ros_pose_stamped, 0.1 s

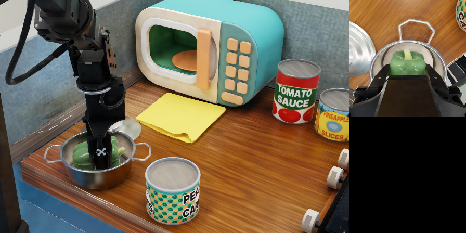R 239 135 34, 1 2 -100, -69 -72 -2, 43. Camera -135 -243 402, 70 49 -52, 57 -82 0
pose: {position: {x: 0.2389, y: 0.1348, z: 0.0335}, orientation: {x: -0.927, y: 0.374, z: -0.002, w: 0.010}}
gripper: {position: 0.0434}

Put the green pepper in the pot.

pose: {position: {x: 0.2390, y: 0.1349, z: 0.0332}, orientation: {x: -0.927, y: 0.375, z: -0.003, w: 0.011}}
gripper: {position: 0.0560}
